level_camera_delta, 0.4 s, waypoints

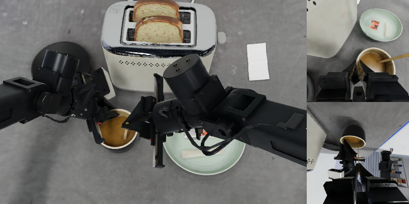R -60 554 231, -78 62 8, -2 11 -99, 1. L -102 649 303, 58 79 20, 34 -1 -94, 10. Camera 703, -1 89 45, 100 1 0

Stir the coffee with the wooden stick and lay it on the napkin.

R483504501501497514499 L500500500499500500490
